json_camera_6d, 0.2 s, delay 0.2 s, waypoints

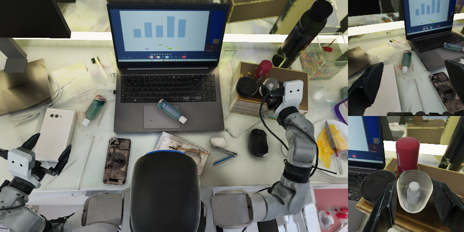R 286 -91 781, -19 -75 63, 98 -16 10, 42. L -303 67 663, 33 -76 56, 94 33 -10, 82. Camera 839, 4 -35 -94
{"right": {"position": [0.286, -0.091, 0.781], "rotation": [-0.023, -0.636, -0.771, 0.981, -0.162, 0.105], "gripper": 0.042}, "left": {"position": [-0.303, 0.067, 0.663], "rotation": [0.114, -0.561, -0.820, 0.938, 0.332, -0.097], "gripper": 0.082}}

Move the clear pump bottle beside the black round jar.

{"right": {"position": [0.283, -0.092, 0.786], "rotation": [-0.021, -0.634, -0.773, 0.982, -0.158, 0.102], "gripper": 0.028}, "left": {"position": [-0.303, 0.067, 0.663], "rotation": [0.114, -0.561, -0.820, 0.939, 0.331, -0.096], "gripper": 0.082}}
